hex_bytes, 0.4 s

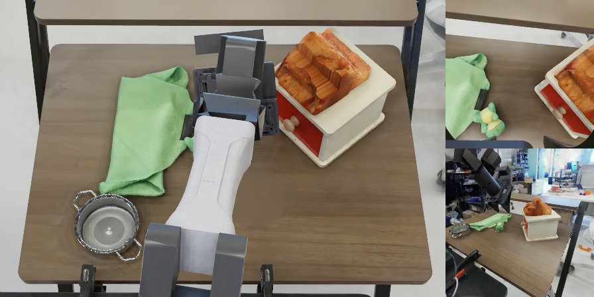R 26 932 579, 4 75 65, 99 -10 5, 62. Camera 1056, 0 87 50, 100 0 0

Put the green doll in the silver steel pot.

7B674E8479A575A64A20A
